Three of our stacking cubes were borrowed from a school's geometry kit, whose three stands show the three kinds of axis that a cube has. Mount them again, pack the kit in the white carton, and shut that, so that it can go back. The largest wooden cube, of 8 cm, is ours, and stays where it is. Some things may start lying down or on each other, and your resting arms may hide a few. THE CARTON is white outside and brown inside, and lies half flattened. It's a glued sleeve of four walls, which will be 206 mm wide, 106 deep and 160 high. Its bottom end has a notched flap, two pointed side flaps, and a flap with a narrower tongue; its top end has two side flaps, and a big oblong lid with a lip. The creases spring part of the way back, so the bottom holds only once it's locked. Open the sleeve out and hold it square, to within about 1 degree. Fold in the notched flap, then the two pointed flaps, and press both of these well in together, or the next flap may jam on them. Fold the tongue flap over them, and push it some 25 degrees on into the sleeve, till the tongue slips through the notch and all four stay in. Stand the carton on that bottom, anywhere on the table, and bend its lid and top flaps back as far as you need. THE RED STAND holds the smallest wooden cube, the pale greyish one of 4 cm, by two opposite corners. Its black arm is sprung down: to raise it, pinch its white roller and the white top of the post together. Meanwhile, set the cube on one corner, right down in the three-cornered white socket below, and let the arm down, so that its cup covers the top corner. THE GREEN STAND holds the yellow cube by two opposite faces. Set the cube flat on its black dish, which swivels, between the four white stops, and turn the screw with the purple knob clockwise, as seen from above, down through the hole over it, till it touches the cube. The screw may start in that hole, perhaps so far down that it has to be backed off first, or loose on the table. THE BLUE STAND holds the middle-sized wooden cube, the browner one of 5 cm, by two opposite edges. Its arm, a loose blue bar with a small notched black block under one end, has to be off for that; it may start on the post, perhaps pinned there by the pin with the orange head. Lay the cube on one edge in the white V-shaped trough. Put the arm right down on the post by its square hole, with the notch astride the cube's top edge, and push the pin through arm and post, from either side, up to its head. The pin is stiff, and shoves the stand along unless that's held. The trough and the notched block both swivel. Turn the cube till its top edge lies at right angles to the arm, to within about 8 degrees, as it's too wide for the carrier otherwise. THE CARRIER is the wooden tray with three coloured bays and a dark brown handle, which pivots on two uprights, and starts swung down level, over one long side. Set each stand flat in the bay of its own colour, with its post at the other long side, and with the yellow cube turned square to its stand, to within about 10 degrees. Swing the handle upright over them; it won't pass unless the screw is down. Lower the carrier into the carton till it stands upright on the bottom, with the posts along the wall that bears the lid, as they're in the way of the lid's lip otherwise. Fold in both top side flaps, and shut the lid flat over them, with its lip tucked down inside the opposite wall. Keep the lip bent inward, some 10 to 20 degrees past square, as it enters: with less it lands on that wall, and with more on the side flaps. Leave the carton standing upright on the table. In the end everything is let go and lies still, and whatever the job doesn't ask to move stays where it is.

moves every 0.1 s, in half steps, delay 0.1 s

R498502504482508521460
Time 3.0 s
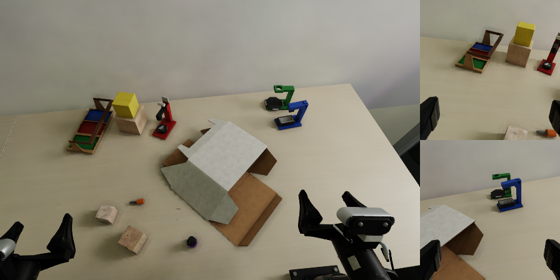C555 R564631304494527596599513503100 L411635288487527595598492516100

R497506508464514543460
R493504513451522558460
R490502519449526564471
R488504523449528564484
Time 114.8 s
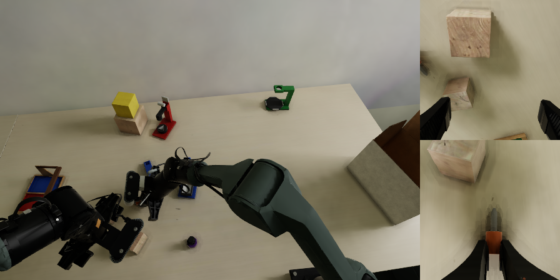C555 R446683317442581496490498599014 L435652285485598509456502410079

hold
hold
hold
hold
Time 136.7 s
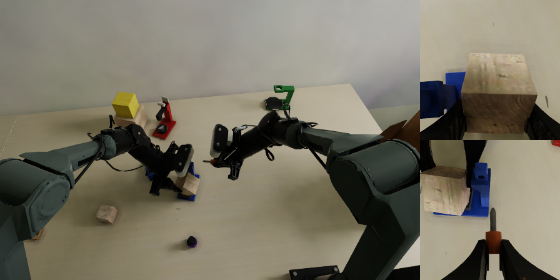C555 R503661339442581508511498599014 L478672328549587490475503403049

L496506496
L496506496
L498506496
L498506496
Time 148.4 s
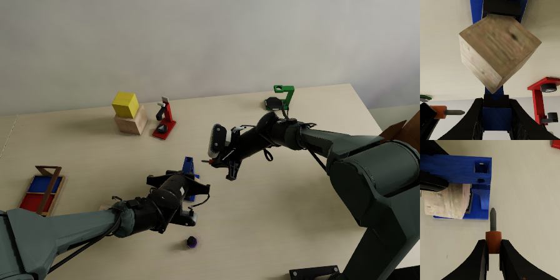C555 R501660339442581509512498599014 L482658329514572569402502518021

R487504489500506498490 L500516500
R487504489 L500516500
R487504489 L500516500
R491504491 L502510500
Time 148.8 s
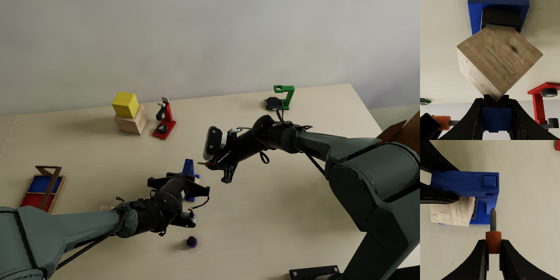C555 R499660337443582510514498599014 L482661329514571569402502518021

R494502496 L500510500
R498504496 L498510498
R498504498 L498510498
R498504498 L498510498
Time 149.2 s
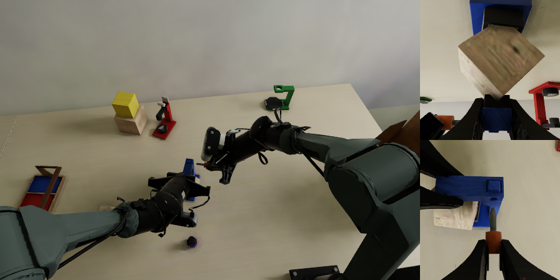C555 R498660336443582510514498599014 L482661329514571569402503518021

R498504498 L498510498
R500502498 L498508498
R500502498 L498508498
L498508498
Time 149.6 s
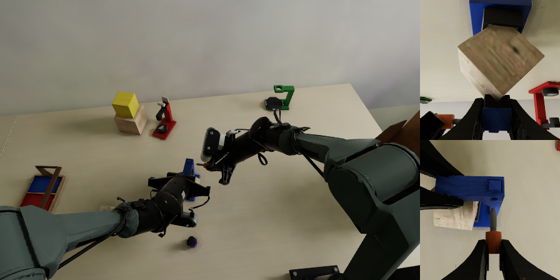C555 R498661336443582510515498599014 L482661329514571569402502518021

L498508498
L498506498
L498506498
R498500500 L498506498
R496500502 L498506498
R494500503500498500490 L498506498
R494502505500496500490 L498506498
R494500505 L498506498
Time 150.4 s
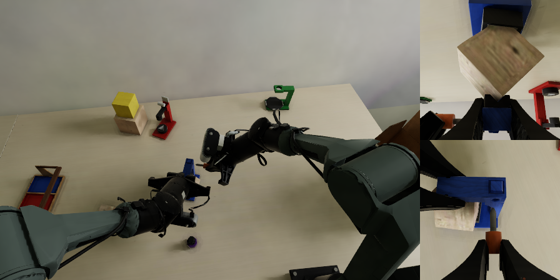C555 R498661336443582510515498599014 L482661329514571569402502518021

R496502506 L498506498
R492504503 L498506498
R488504505 L498506498
R484504505 L502506496
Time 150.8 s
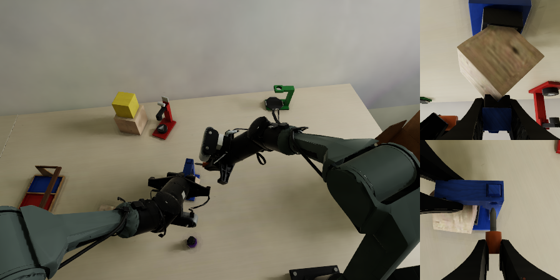C555 R497660337443582510514498599014 L482661329514571569402502518021

R481502507 L504506496
R479504508 L506506497
R475502508 L508506497
R475502506 L510504497
